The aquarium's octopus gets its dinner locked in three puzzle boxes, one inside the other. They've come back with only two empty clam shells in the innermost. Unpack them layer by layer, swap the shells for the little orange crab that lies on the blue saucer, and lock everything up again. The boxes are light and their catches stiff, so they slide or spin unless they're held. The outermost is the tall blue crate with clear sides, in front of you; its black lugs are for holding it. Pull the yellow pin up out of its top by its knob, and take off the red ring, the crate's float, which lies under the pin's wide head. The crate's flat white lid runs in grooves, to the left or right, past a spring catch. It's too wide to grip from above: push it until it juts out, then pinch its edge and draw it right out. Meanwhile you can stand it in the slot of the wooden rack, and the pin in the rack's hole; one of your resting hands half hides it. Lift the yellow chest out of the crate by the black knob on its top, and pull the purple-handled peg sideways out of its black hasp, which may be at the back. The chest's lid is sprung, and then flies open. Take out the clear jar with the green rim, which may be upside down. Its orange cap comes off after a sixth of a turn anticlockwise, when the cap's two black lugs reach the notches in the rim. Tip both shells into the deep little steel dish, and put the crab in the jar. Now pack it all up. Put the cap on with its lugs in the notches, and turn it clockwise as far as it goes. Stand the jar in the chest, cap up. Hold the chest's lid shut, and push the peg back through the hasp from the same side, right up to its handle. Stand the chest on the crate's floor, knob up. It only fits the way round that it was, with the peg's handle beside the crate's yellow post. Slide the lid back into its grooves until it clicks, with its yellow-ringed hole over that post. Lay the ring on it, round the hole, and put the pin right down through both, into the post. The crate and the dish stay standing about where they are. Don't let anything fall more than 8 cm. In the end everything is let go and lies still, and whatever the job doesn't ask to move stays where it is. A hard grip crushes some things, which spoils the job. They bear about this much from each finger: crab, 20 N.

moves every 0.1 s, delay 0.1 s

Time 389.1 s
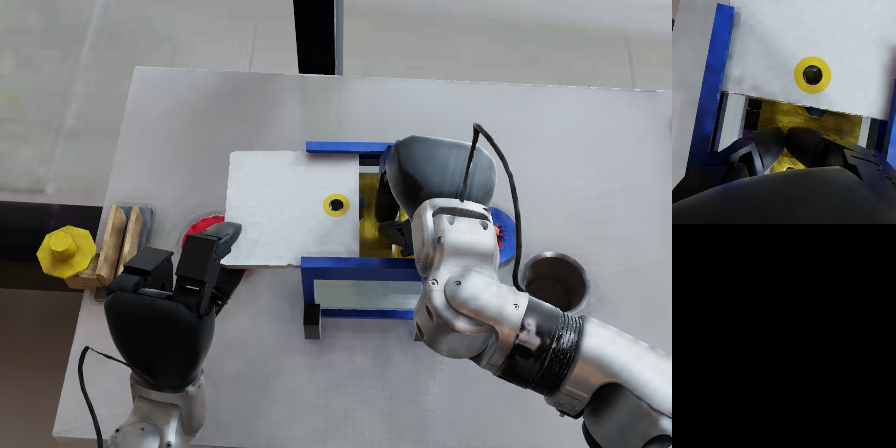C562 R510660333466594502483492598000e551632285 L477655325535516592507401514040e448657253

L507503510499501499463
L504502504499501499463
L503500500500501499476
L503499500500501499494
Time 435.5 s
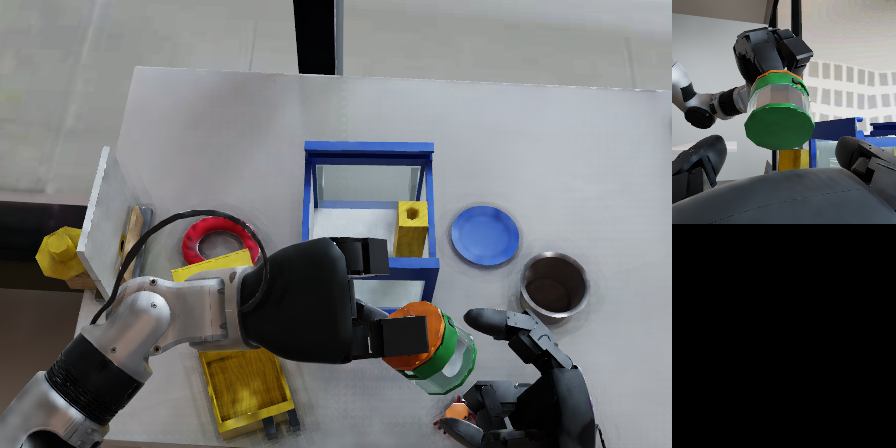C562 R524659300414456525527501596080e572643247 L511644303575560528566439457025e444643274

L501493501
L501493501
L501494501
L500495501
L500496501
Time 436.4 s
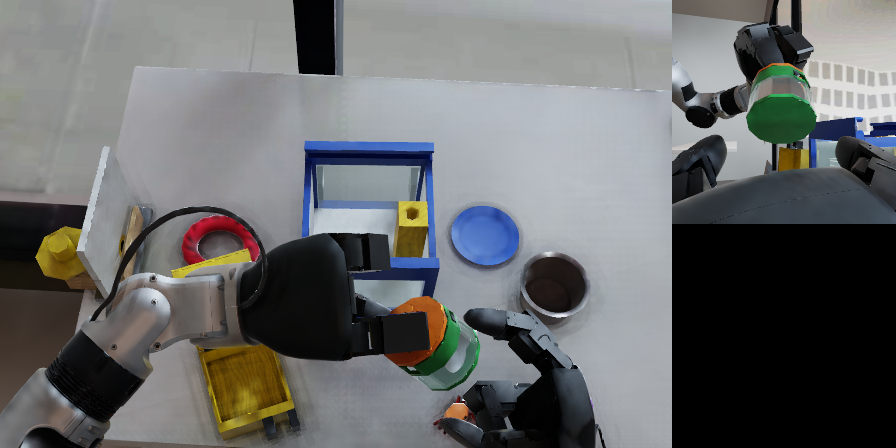C562 R524659300414456525527501596080e572643247 L512643303576558529565438456025e444642275

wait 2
R496493501501499499500
R492487502501498498500
R489483501501497498500
R488484502
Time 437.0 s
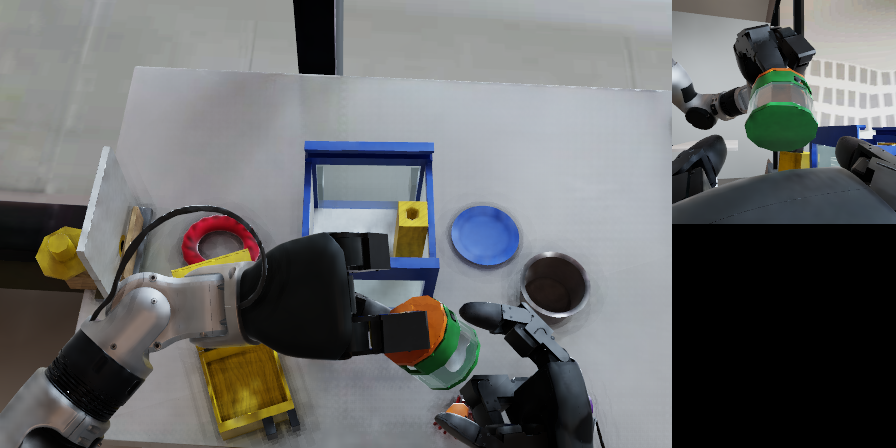C562 R523656301413457523526500597080e573642248 L512643303576558529565438456025e444642275

R488485502
R488485503
R493490501500500500460
R497495500500500500460
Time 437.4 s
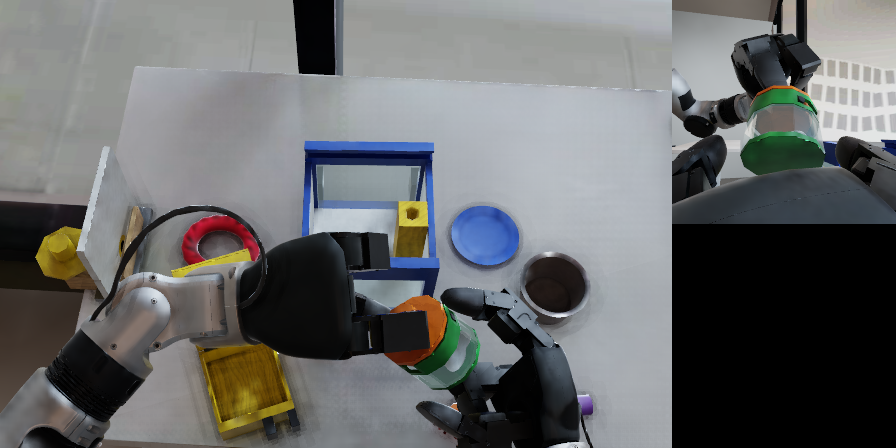C562 R519651301412457522525500597077e573641250 L512643303576558529565438456025e444642275

R500498500500500500469
R500499500501500499484
R500499500501500499487
R500499500501500500487
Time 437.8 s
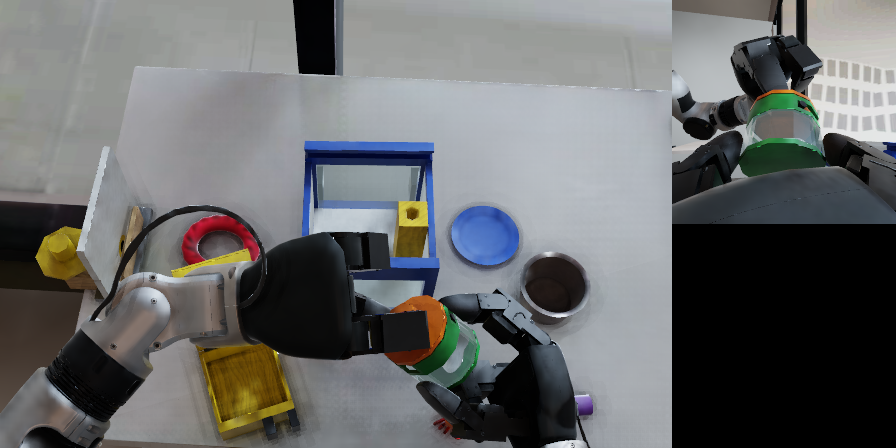C562 R518651301412458522525500597057e574641250 L512643303576558529565438456025e444642275

R500499500500500500487
L500500500496495501490
L500501499492491502490
L500500499489486503490
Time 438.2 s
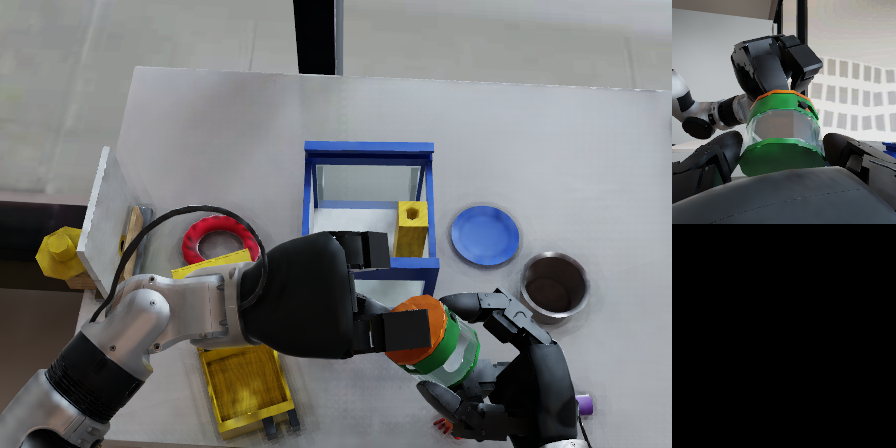C562 R518651302412458523525500597057e574640250 L512643303574560530567437461025e444643274

L499500499487485503490
L499499500487484503490
L500499500487484503490
L500500500486483504490
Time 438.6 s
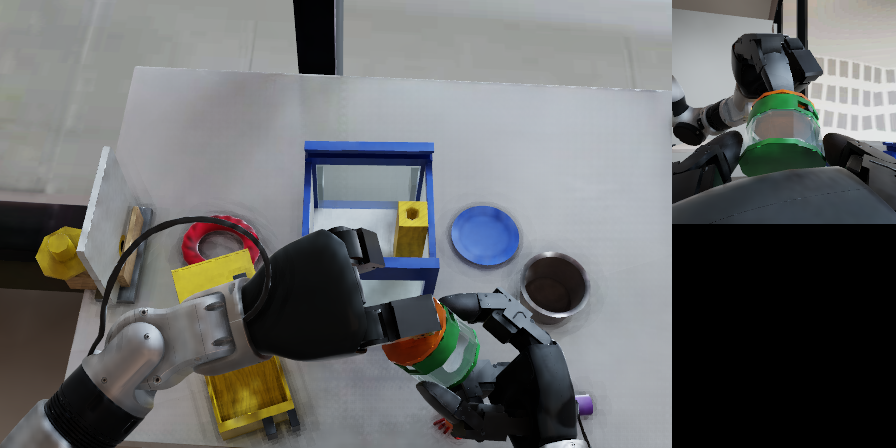C562 R518651301412458522525500597057e574640250 L511643303567567533574435482025e443646270

L499500500486483504490
L499500499486483503490
L499500499487483503490
L499501500487483504490
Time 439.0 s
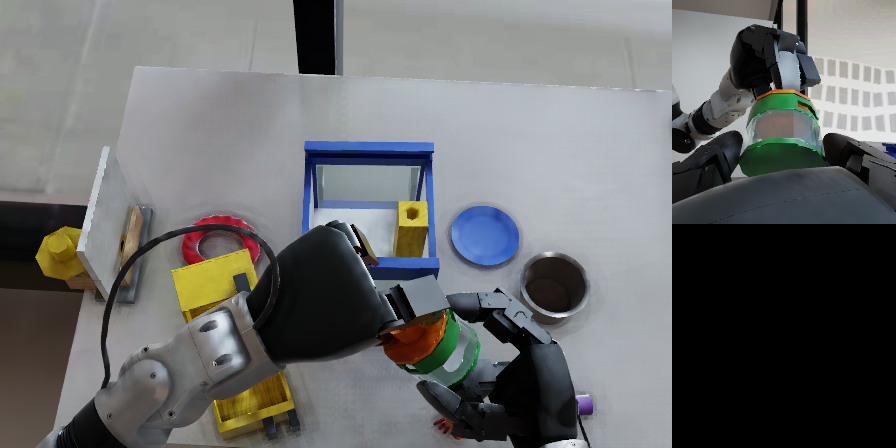C562 R518650301412458522525500597057e574640250 L511642303557575533578437509025e445650267

L499501500487483505490
L499502500487483504490
L499503499487482504490
L499503499488483504490
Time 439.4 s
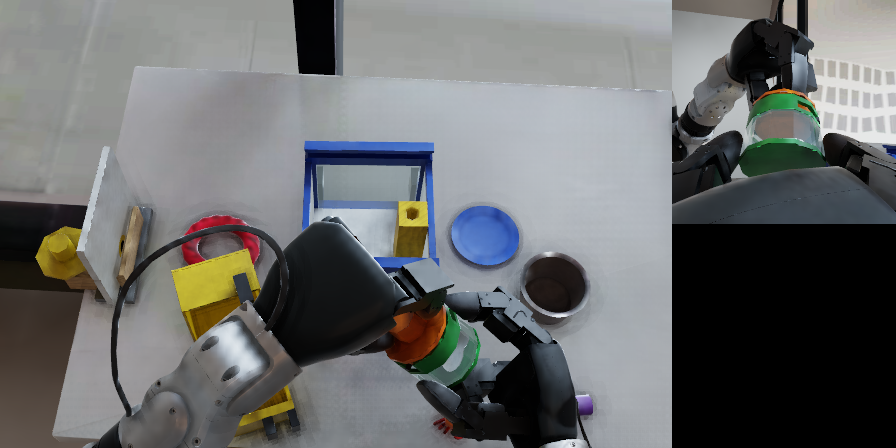C562 R518650302412457522525500597057e574640250 L511642303547583529576445534025e450653266

L499502499488483504490
L499502499491487504490
L499502499493489504490
L499502499497494503490
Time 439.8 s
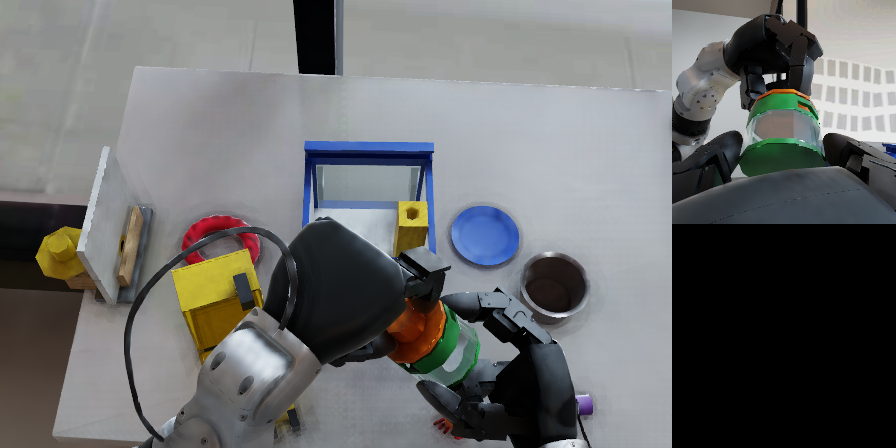C562 R518650302412458522525500597057e574640250 L511642303540589524569454555025e457655267

L500502499499497502490
L496497499
L493493500
L492490501502500500490
